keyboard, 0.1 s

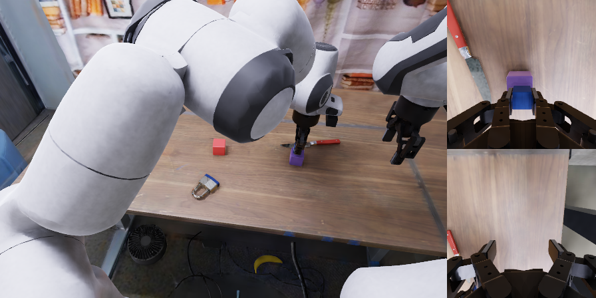R 409 492 495, 0 100 0, -14 0 -99, 72. L 236 632 647, 1 100 -1, -24 0 -97, 23. Camera 703, 0 70 71, 100 0 0

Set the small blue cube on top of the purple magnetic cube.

R> x1 L> x23
